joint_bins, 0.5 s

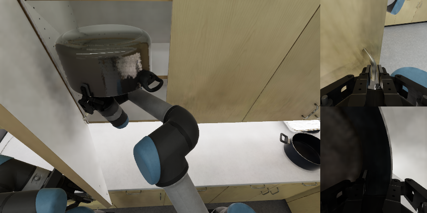R joints -140 -44 60 -291 -74 -154, 304 220 764, -24 15 96, -87 40 -28, 17. L joints -176 -150 139 -67 -134 107, 80 259 441, -10 -71 -70, -99 14 0, 14. Camera -61 19 1074, 67 -3 -75, -2 -100 2

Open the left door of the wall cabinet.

124 141 104 138 127 132 0 128 128 128 128 128 128 40
